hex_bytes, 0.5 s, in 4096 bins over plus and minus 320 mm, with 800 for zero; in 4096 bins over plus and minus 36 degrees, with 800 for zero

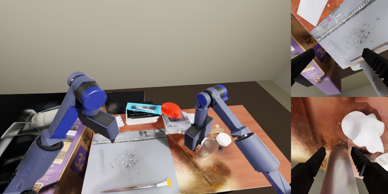R 254 607 259, 15 97 -19, 77 1 64, 44. L -168 488 251, 0 100 0, 88 0 -47, 82. Base. Camera 654, 0 72 70, 100 -1 0

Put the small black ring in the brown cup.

7FE7FE8137FF7EE7F4FFF800800800800800800002800800800
